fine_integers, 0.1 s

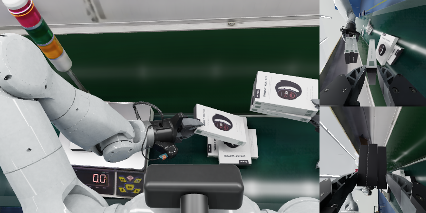R 332 -338 199, 56 83 1, 0 0 -100, 65. L 296 -29 161, 30 -84 -45, -25 38 -89, 22. Camera -3 9 907, 44 9 -89, 4 -100 -8
33250,-33791,19893,-15149,4651,-4669,6497,29607,-2920,16068,-5765,25094,-15798,2195

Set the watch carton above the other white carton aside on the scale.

33249,-33792,19891,-15155,4651,-4663,2462,31099,3273,18892,-6344,25850,-14961,0
